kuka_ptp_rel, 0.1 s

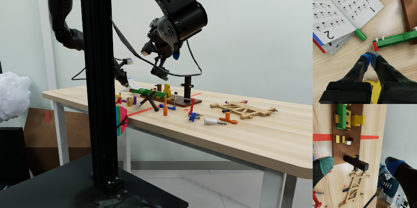R joints 13 32 -53 108 -26 25 -44, 309 -42 151, 70 26 -66, 68 3 74, 95. L joints -16 -36 22 57 -32 -21 31, 353 259 43, 54 -17 -83, -34 -94 -2, 0. Camera -400 -547 230, 75 61 -25, 63 -77 0

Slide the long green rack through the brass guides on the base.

R: PTP_REL {A1 -0.04, A2 0.10, A3 -0.04, A4 -0.04, A5 -0.21, A6 -0.19, A7 0.09}
L: PTP_REL {A1 -0.78, A2 0.18, A3 0.29, A4 -1.65, A5 0.39, A6 -0.60, A7 -0.86}
